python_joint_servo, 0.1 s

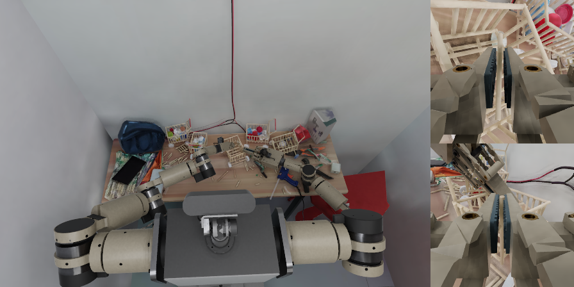R joints 124 -72 42 65 -65 27 -88, 504 -157 134, 52 82 -24, 85 -52 7, 4. L joints -127 -123 154 -41 1 44 -82, 559 -89 94, 52 -50 -69, -5 -83 56, 6. Camera -147 7 1267, 52 -1 -85, -4 -100 -2
right.servo_j([2.170, -1.257, 0.736, 1.127, -1.143, 0.465, -1.529])
right.gripper.move(0.004)
left.servo_j([-2.224, -2.144, 2.691, -0.709, 0.016, 0.759, -1.436])
left.gripper.move(0.006)

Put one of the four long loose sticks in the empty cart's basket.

right.gripper.move(0.002)
left.servo_j([-2.219, -2.121, 2.716, -0.771, 0.001, 0.797, -1.428])
left.gripper.move(0.018)
